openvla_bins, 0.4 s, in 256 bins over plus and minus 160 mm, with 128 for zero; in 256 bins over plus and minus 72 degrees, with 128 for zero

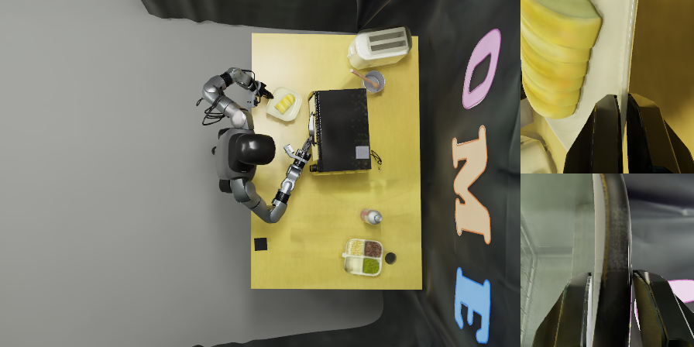R 216 -149 1800, 43 -90 2, 3 -1 -100, 18. L 51 -350 1933, 71 33 62, -57 -23 79, 3. Camera 1988, 2 -2 -100

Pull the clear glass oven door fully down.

128 128 128 128 128 128 0 124 85 118 128 127 114 0
